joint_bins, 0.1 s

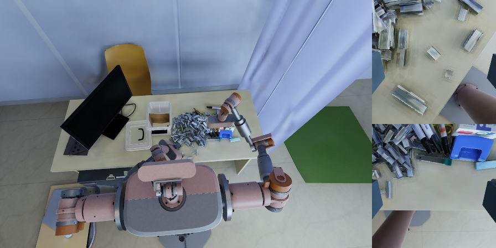R joints 152 -76 -116 -100 44 137 42, 435 -263 234, 18 -2 -98, -1 -100 1, 77. L joints -99 -101 156 -112 1 98 -11, 359 -16 99, 27 -40 -88, -82 -57 1, 78. Camera -108 -50 1261, 50 -2 -87, -8 -100 -2

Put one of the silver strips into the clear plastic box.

128 128 128 128 128 128 128 255 129 127 132 128 129 126 128 255
